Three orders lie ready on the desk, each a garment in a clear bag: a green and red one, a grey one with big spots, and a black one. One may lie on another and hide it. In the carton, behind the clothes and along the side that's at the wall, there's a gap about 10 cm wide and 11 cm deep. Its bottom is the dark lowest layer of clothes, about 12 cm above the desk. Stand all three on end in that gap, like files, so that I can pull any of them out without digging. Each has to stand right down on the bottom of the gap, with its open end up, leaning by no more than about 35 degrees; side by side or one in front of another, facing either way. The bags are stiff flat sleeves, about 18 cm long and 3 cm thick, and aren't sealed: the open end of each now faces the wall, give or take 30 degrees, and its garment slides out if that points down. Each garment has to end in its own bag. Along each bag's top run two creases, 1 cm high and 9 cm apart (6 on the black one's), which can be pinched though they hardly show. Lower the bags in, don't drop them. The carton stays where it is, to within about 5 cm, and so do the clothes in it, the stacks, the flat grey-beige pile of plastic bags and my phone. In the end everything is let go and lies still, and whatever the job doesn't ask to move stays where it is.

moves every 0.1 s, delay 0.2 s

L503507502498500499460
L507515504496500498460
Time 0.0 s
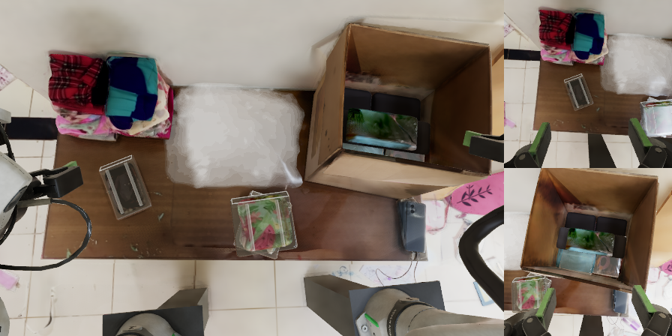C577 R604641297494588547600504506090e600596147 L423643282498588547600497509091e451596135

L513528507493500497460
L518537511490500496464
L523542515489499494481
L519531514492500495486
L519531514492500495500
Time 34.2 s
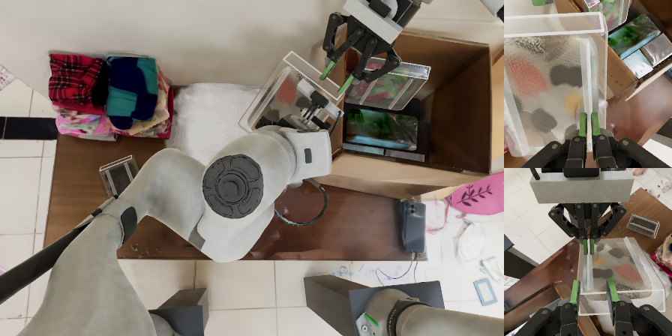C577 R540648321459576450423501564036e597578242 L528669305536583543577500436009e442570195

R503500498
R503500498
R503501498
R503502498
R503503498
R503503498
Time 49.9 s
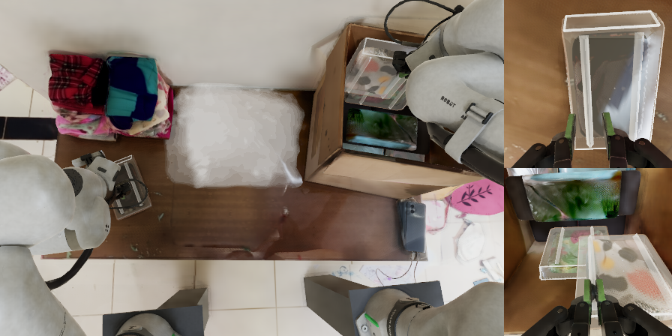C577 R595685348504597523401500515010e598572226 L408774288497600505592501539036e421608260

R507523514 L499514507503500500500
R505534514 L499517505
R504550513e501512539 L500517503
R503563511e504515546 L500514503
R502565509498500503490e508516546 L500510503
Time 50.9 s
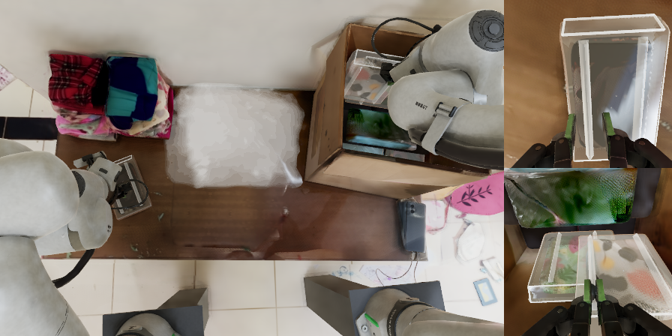C577 R596705352504597524401500516010e598577240 L408778289497600508592500539036e421612262

R503544501e517518530 L500507503501501500465
R503538501 L500507500500500499483
R503530501 L501506499499501499490
R502524502 L501504499499501499490
R500517502500500501526 L501497499499501499490
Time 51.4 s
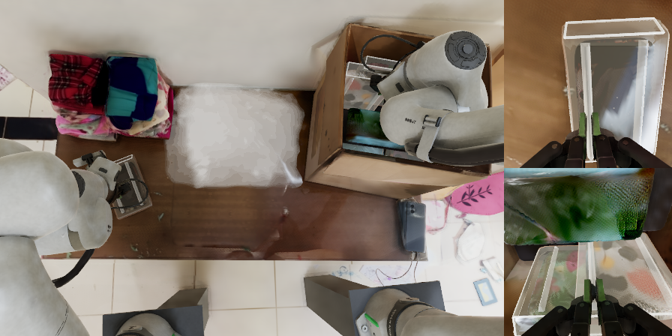C577 R596718351504597524401501515010e601582248 L407778290496600509592500539010e421612262

R501514502500500501526e514508510 L501490499
R501512502500500501526e515507509 L501475498
R502511501499500501516 L501461496500502499491
R503512501 L502454494
R501509499 L503446490502506499491
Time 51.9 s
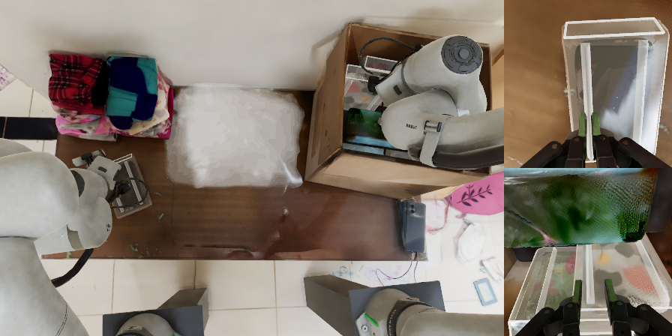C577 R596720352504597525401500515034e603583249 L407776291496600509592500539010e421610260

R500506497 L503442485503510498491
R500504497 L503449484503510498491
R501489492e509494489 L503447480505515497491
R501474488e505487476 L502446479508519498490
R503455483 L507443480510522498490
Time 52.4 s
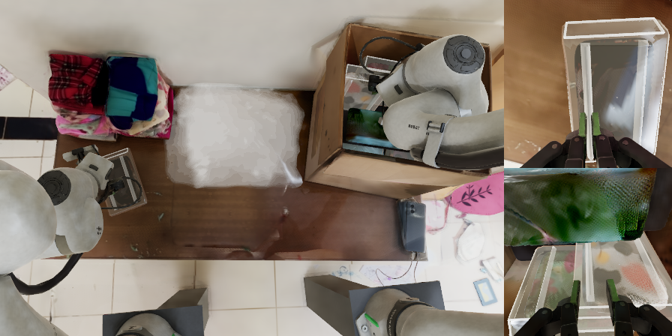C577 R595719352503597525401499515036e604582248 L407761291497599514594498534010e420597250

R505441479 L510441481512522498491
R500436476496501500500 L519440486512522499491
R495436476494501501500 L525441489512521500491
R485444484491503505500 L533443493511520501491
R477452494489505508500 L539446495510517501491
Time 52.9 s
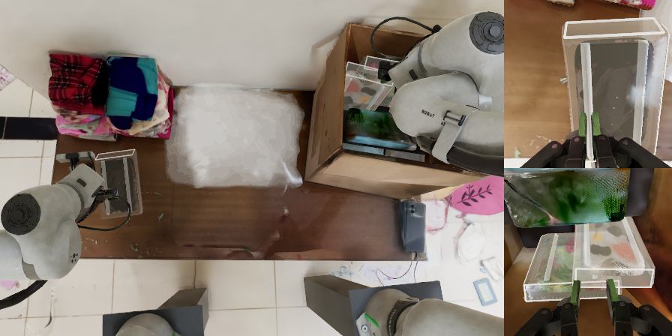C577 R594700351502597525401498517036e602576237 L412743287506596526599491509010e414585231

R472464505488506511500 L539454496508514502490
R468475511487506513500 L535462497505511503491
R466482514486507514500 L533468498504509504491
R472494513489506513500 L521477499503506504491
R469497510488506513500 L519476503503506504491
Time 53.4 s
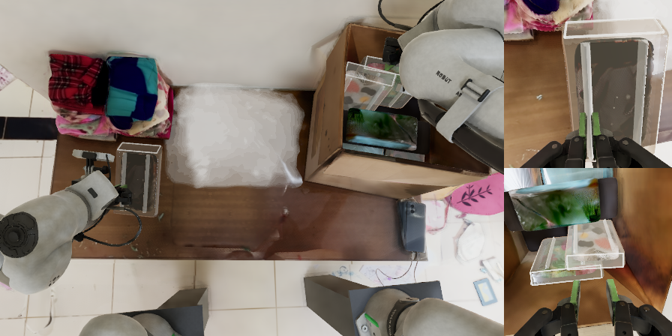C577 R587680349499599515403495524036e596573228 L429726287516592536598488488010e417578215

R467497505487506513500 L522473505505507503491
R462493502485507513500 L527469509506507503491
R467494503488506511500 L520473509505506503491
R465492498487506511500 L523473508505507504491
R464492491486506511500 L527471509505508504491
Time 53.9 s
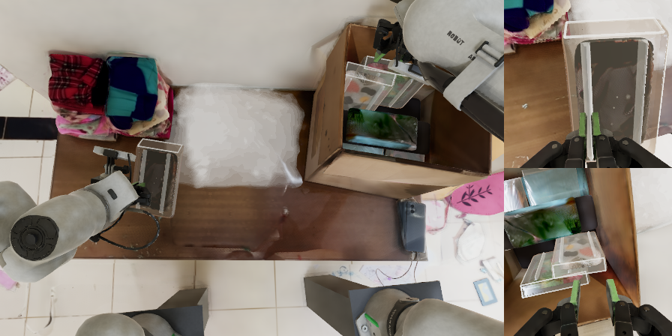C577 R578674350491600503406490532036e597574232 L441719288519591537597488480010e426575214

R460489486484507511500 L532468510506509503491
R467492490487505509500 L525472509505507504491
R466491488487505509500 L525472509505507504491
R464490485485506509500 L527471509506507504491
R460488481484507510500e509507519 L532468509506508503491
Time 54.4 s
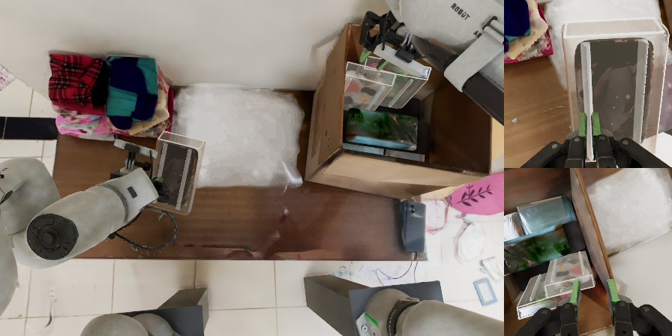C577 R567668345485599492409490540036e597575234 L453712290522589540595488473010e439572212

R466491487486505509500 L525473508505507503491e537498482
R466489487486505510500 L526472508505507504491e534499479
R467487485485506511500 L529470509506507503491
R465484482483507511500 L534467511506508502491
R471487487486506510500 L525472509505507502491
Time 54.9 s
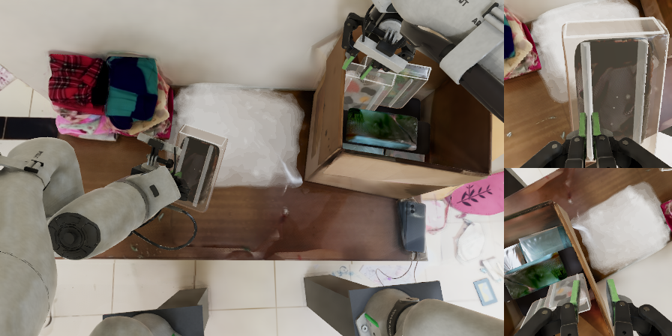C577 R556663336481596479412493547036e597575235 L465704292525587542593490465010e451572208

R469486487486506510500 L525471509505507503491
R466485485485506510500 L527470509506507503491e518501479
R462482481483506510500 L533468509506508502491e516501478
R467486486486505509500 L527472508505507502491
R467485487486505509500 L527471509506507502491
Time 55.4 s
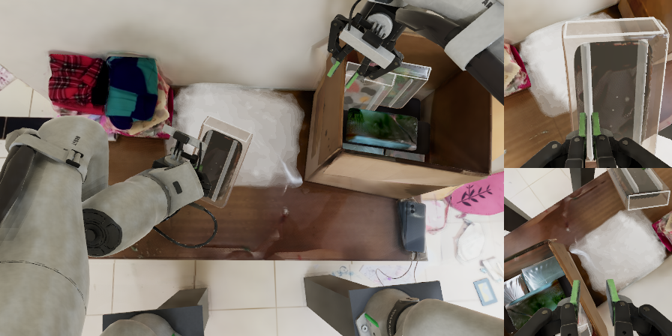C577 R546657328474591468417496555036e596576236 L478696295529585544590491457010e457572203

R467485486485505510500 L527470510506507502491
R464482484484506510500 L531467510506507502491e508501484
R470486489487504509500 L525472508505506503491e504500487
R476489493489503508500 L528470509505507502491
R480491496490503508500 L529469512506507503490
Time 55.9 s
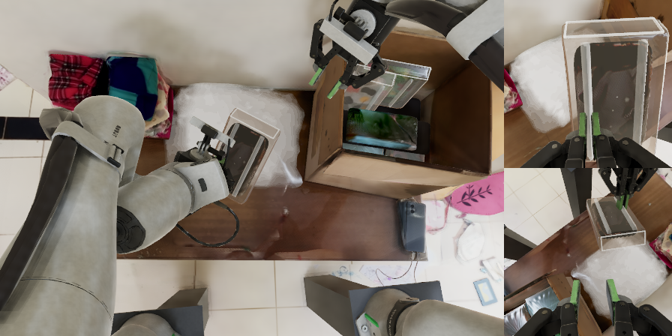C577 R536651321468585458421500561036e596576237 L491688297534583545586492450010e460572200

R482491496490503508500 L530468514507507503491
R484493499491502508500 L523473512506505503491
R487494501493501507500 L523474511506505502491e502500494
R489496503494501507500 L520476509505505503490e500500495
R491496504494501507500 L520477509505505502491
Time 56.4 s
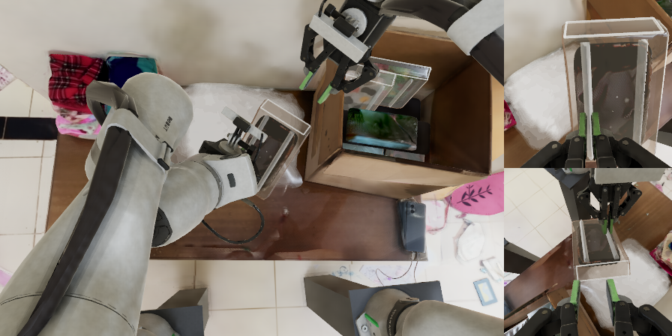C577 R531648317465582454423502563036e596576237 L504680299538580546582494443010e460572198

R491496504495501507500 L518479511505504502491
R492497504495501507500 L514482512505503502491
R494498504495500505500 L509486512504502502491
R496500503496500504500 L507488511504502502491
R497500503498500502500 L505489510503502502491e494499505
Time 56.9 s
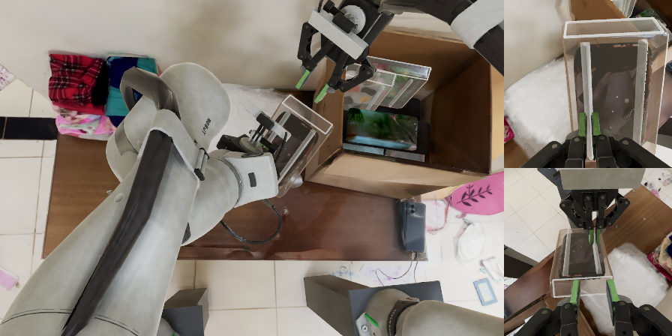C577 R530647317462579453423501564036e596577239 L512674300540579547579496438010e461572196

R498500501 L504490510503502502491e492499506
L506490510503502502490
R500499498 L507490511503502501491
R501499498 L504492511502502501490
R502500498 L501494511
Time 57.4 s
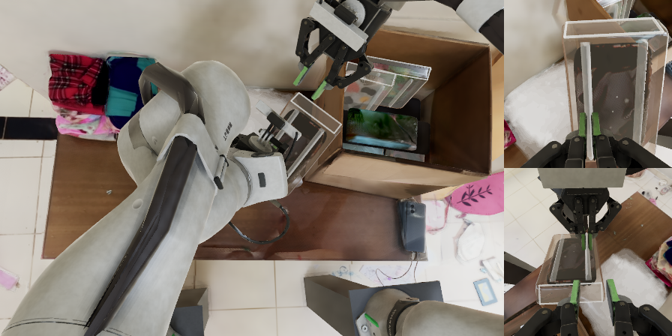C577 R529648319459576450423500564036e598578242 L515671300540578547577498437010e461572196

R503500498 L500496510
R503500498 L499496510
R503500498 L499497509
R503500498 L499497509
R503500498 L499497508
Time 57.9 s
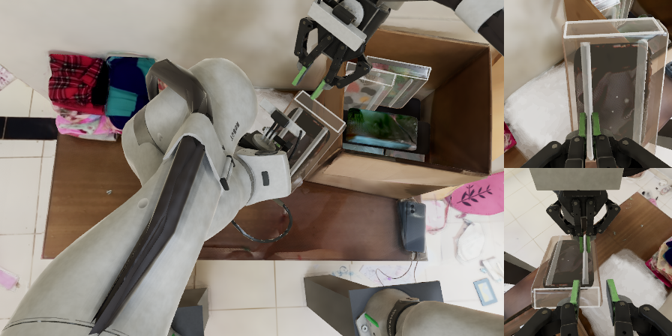C577 R528647319459576450423500564036e598578242 L516670300541578547577499436010e460572197

R503501498 L499498506
R503502499 L499499504
R503503499 L499500501
R503503499
R502503499 L498501500
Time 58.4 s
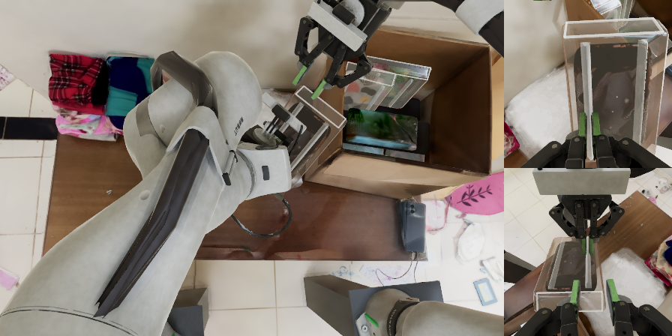C577 R528647319460577451423500564036e597578241 L516669303541578548576500435010e459572199

R502502499 L498500500
L498500500
hold
hold
hold
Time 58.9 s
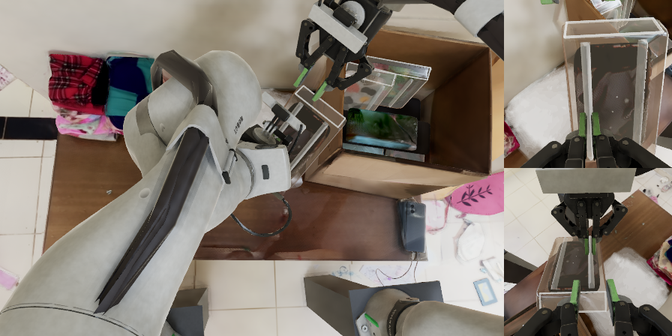C577 R529647318460577451423501564036e597578241 L516670303541578548576500435010e459572199

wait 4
R497506498500500501500
R495512495499500502500
R492522491498501503500
R489527489498501504500
R488525489499502504500
R489522491499502503500
R491518493
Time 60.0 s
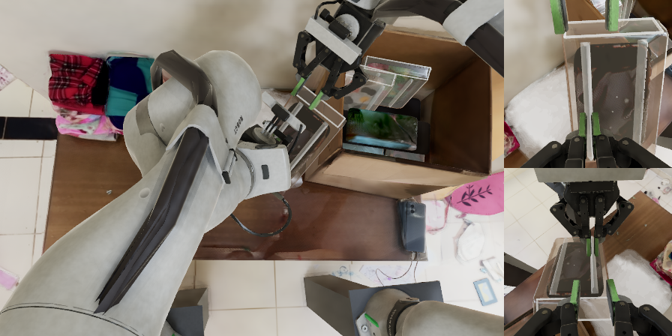C577 R528653315459576449423502564036e597578241 L516670303541578548576500435010e459572199

R492514495
R492510497
R492509498
R493510499
R493509499
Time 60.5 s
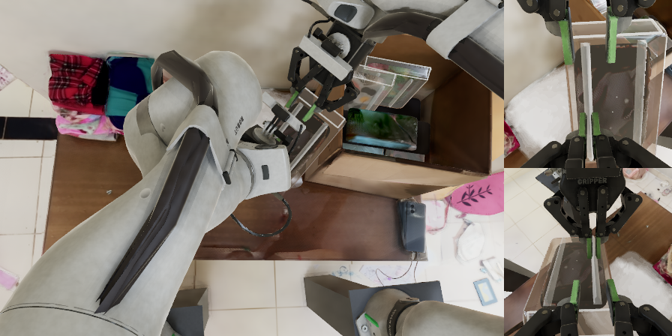C577 R527660313458574448424502565036e597577240 L516670303541578548576500435010e459572199

R493508500
R494506500 L500498500
R493503500501500501464 L500498500
R493502500501500501464
R493501499501500501465
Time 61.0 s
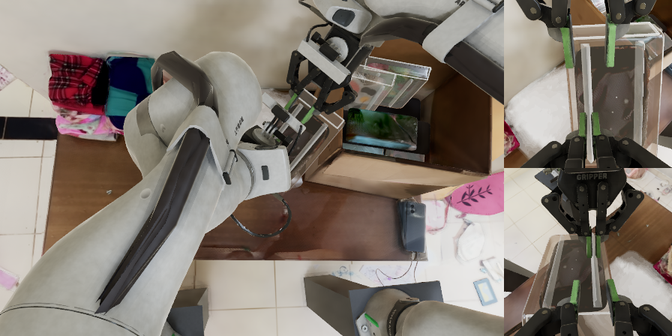C577 R526662313457574449424501565035e597577240 L516670303541578548576500435010e459572199

R493499499501500501480
R494498497500500501490
R494498497500500501490
R494498497500500501490
R494498497
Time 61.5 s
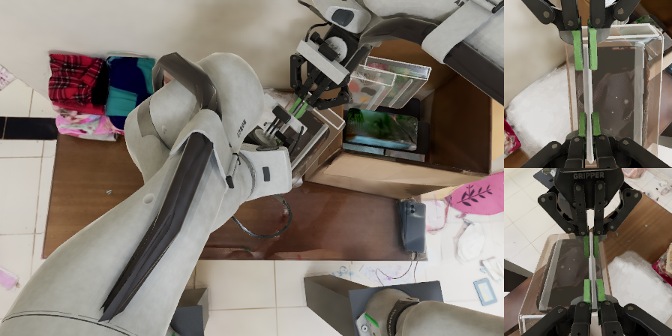C577 R526662313457575449424501565010e597577240 L516669302540578548576501435010e460572198

R494498497
R494498497
R494498496
R494498496
R495498496
R495498496
R496498497 L502501501
R497498497 L502501501
R497498497 L502501501
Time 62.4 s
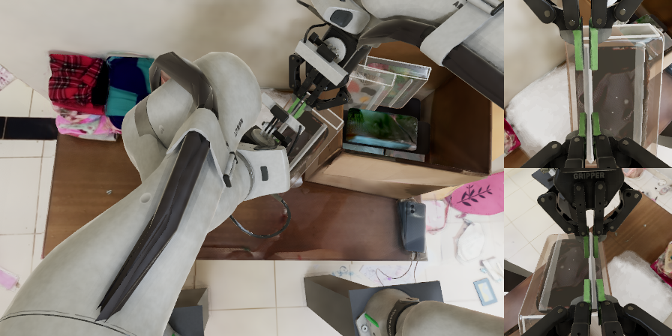C577 R525661313457575450424500565010e596577239 L515669302540578548576500435010e460572198

R497498497 L502501501
R497498497 L502500501501500500526
R497499497 L502500501501500500526
R497499497 L501498500501500500526
R499498499 L500495498501500500515
R509494500502499499490 L498488494
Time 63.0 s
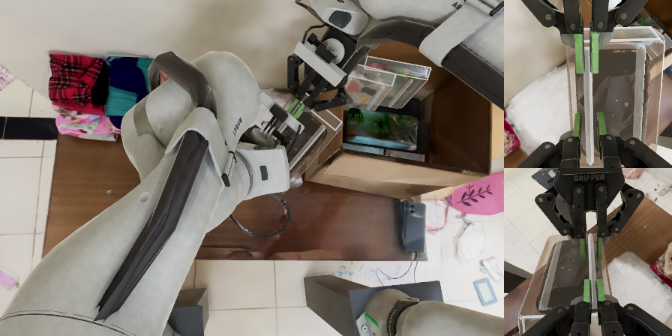C577 R524661312457575449424500565010e596577239 L515669303540578548577500436028e460572198

R517490499504498498490 L497482490e502500483
R529483494508496496490 L496478486e502500480
R538479489511494494490 L496476484
R544477485513493493490 L496478483500502502500
R535483488511495494490 L497485486500503503500
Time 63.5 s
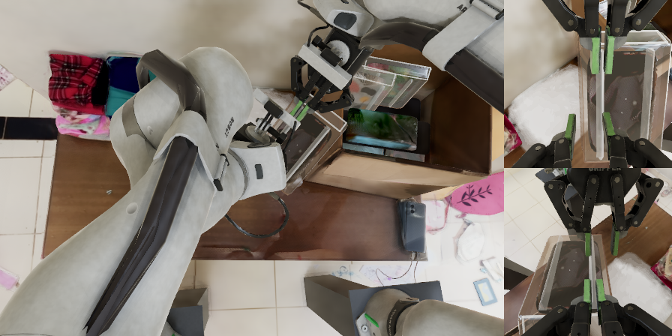C577 R527659310458576450422498563010e595575235 L513664302541577549578499437036e460572195

R536483488511495493490 L496487488499503503500e492499491
R538482488512494494490 L496488488499503502500
R544479487513493494490 L497487488499503502500
R538482491511495495490 L498491490499503502500
R541481491511495494490 L499495491498503502500
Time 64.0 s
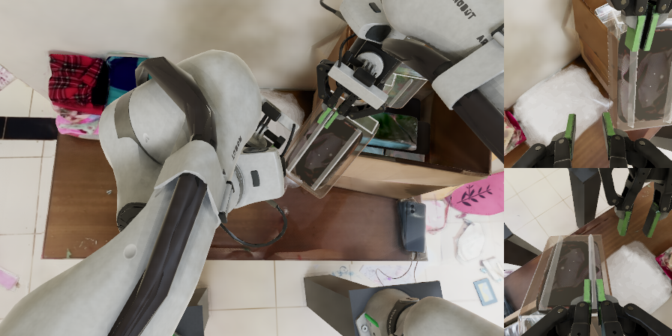C577 R539652305468585458417495555010e587572219 L511657299540576550578500438036e459572189

R543481492512494493490 L499497492498503502500
R546481493513493493490 L499499493498503502500
R552481495514492492490 L500501494498503502500
R557481497514492490490e496503464 L500504495498503503500
R553484498513492490490e502502470 L499506495498503503500
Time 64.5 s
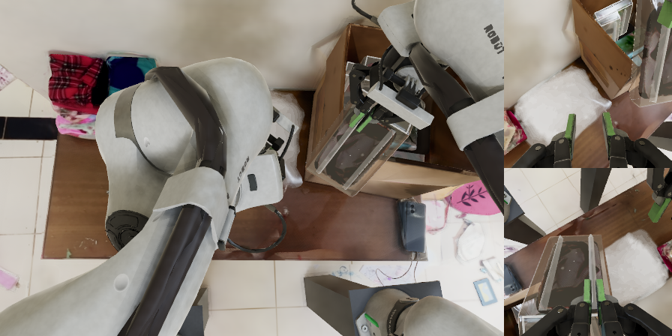C577 R551645302474592469413491548010e580572205 L511653298541576551578499438036e454571187

R552486502513492490490 L500506496498503503500
R552489508514491490490 L500506496498503503500
R546492510512493491490 L501505497498503502500
R547494514512493491490e519498488 L502504499e492498509
R549496518512492491490e524497491 L502504500
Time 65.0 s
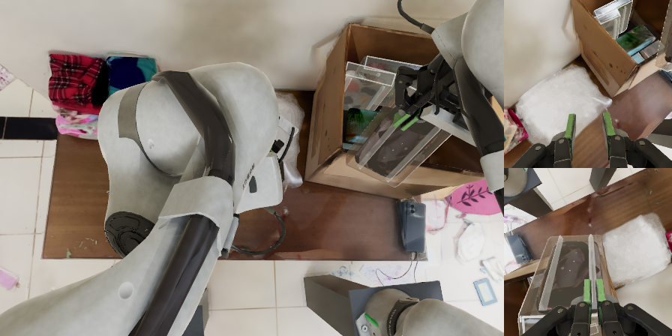C577 R567640302483597483409491539010e578573195 L510653297540577550578501437036e454571187

R543497518510493492490 L502504501
R542500523510493492490 L502504502
R544502528510493492490 L500503502
R540503528509493492490e536494506 L499501502
R538506532508492493490 L499499501
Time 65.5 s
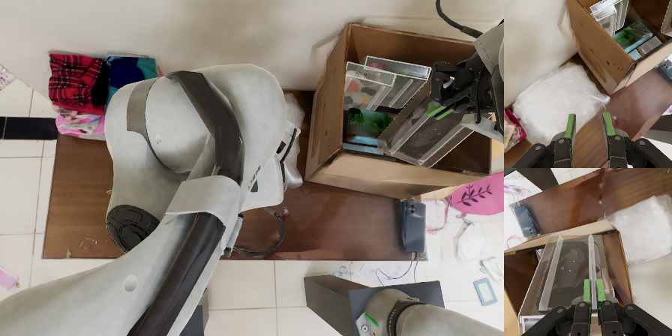C577 R582638307490599495406492533010e582573191 L511655296541578547576499435036e452571189

R537510538507492493490 L499498501
R536513542506492493490 L499498500
R535517547505493492490
R534520551504493492490
R534521554504493492490
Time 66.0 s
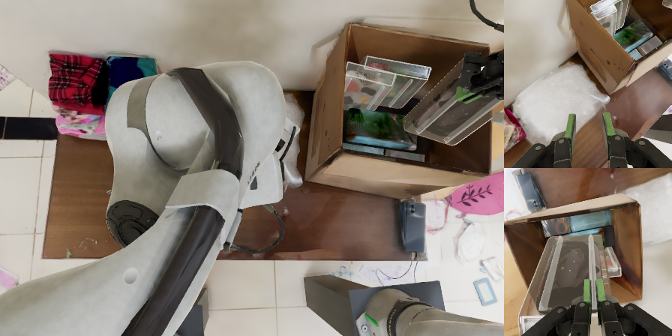C577 R594638314494600507404493527010e594572190 L511655297541578547576499435036e452571190

R526517545503494492490
R525517546503494492490
R525518548503495491490
R528520553504495490490
R523516546502495490490
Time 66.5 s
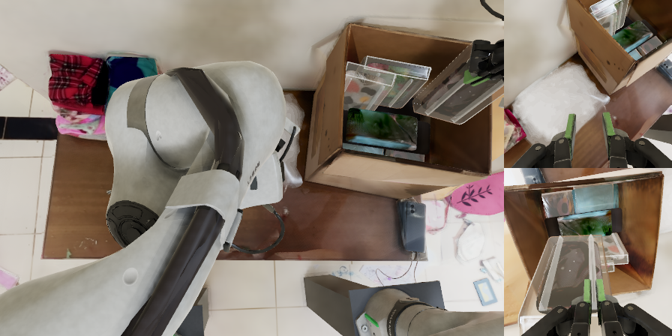C577 R603645325495599512403492522010e605571197 L511655297541578547576499435036e452571190

R522522544502496490490
R521526544502496490490
R522530545503496489490
R520533541502496489490 Le495500500
R517531536502496488490 L499502499e495500501
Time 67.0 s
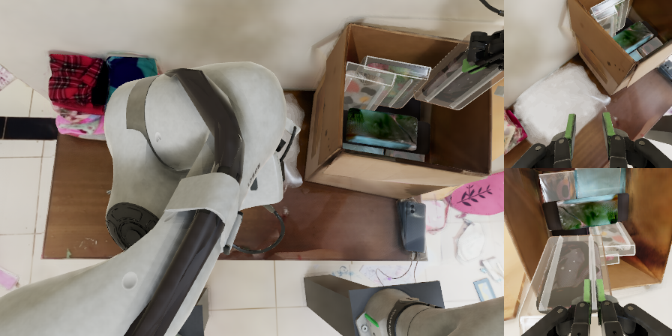C577 R609653335494599516403491520010e612572205 L511654297541578548576500435036e452571190

R514526531502496488490 L501502499
R513521527502496488490e493501528 L502502499
R512517524502496489490e493501524 L501502500
R512512522502496489490
R512508520503497489490
